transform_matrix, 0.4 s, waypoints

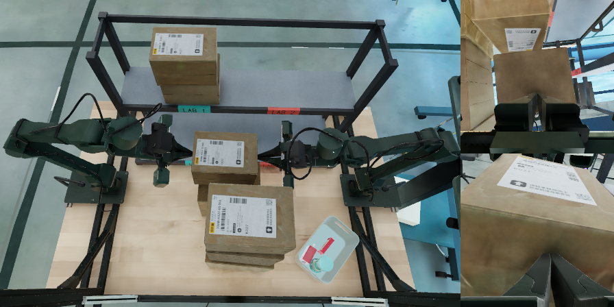R -12 -54 332, 6 98 -21, 98 -1 21, 0. L -8 138 339, 8 -90 -43, 99 2 13, 0. Camera -331 45 1028, 43 -2 -90, 0 -100 3
right matrix: -0.198 0.978 0.058 -0.012 0.214 -0.014 0.977 -0.054 0.956 0.206 -0.207 0.332; gripper: 0.000
left matrix: 0.107 0.991 0.076 -0.008 0.434 0.022 -0.901 0.138 -0.894 0.129 -0.428 0.339; gripper: 0.000

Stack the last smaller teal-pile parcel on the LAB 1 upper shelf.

right matrix: -0.193 0.979 0.068 0.028 0.113 -0.046 0.993 -0.027 0.975 0.200 -0.101 0.430
left matrix: 0.098 0.991 0.090 0.031 0.345 0.051 -0.937 0.158 -0.934 0.123 -0.337 0.428
